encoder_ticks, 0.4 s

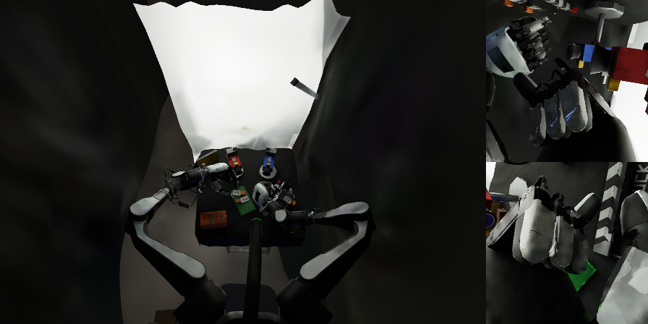R joints -36 -70 43 -115 -39 -8, 431 -107 56, 33 -32 -89, -63 -78 4, 23, tips 34 94 65, 35 47 70, 21 72 4, 37 72 -9, 51 70 -22. L joints 34 -64 87 54 -54 -42, 407 81 145, -70 -70 -13, 69 -71 13, 27, tips 27 -99 81, 26 -46 83, 14 -73 20, 29 -74 7, 44 -78 -6. Camera -118 18 1182, 54 2 -84, 1 -100 -1
1633,1256,2540,736,1608,1953,23,34,94,65,35,47,70,21,72,4,37,72,-9,51,70,-22,2433,1318,3042,2661,1437,1566,27,27,-99,81,26,-46,83,14,-73,20,29,-74,7,44,-78,-6

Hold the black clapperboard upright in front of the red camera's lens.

1624,1242,2553,726,1603,1956,30,34,94,64,35,47,70,20,72,4,37,72,-9,51,70,-22,2431,1324,3039,2661,1439,1571,29,27,-98,81,26,-46,83,14,-73,20,29,-74,7,44,-78,-6
